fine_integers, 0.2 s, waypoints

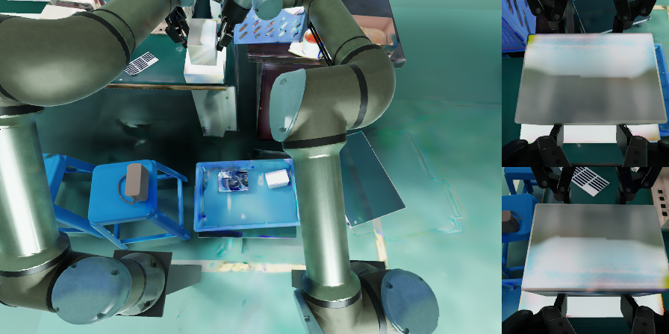R 798 140 889, -2 47 -88, 100 4 0, 61. L 795 255 896, 2 -33 -94, -100 -3 -1, 60. Camera 53 14 1522, 38 -1 -92, 4 -100 2
79763,14028,88938,-19108,-19800,-4708,6113,79464,25503,89610,20731,-20113,3607,6016

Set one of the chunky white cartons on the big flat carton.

79735,13753,88944,-18931,-19831,-4784,6318,79359,25898,89458,20581,-20111,3684,6236
